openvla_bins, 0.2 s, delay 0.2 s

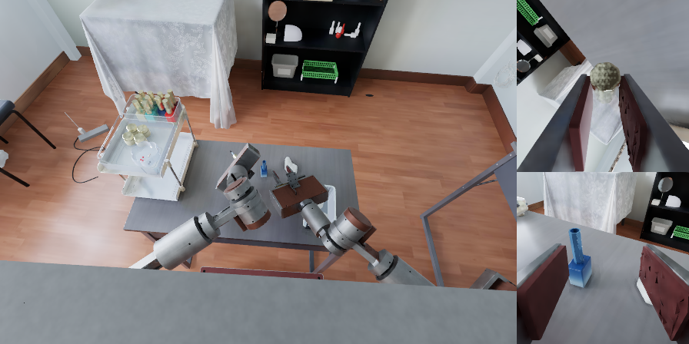R 77 2 815, -36 -58 73, 92 -33 20, 45. L -67 -37 835, -7 -25 97, -62 77 15, 16. Base. Head 3 58. Camera 790, 0 -53 -85

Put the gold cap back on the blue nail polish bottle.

128 128 128 128 128 128 135 128 125 121 127 137 101 7 128 128 128 128 128
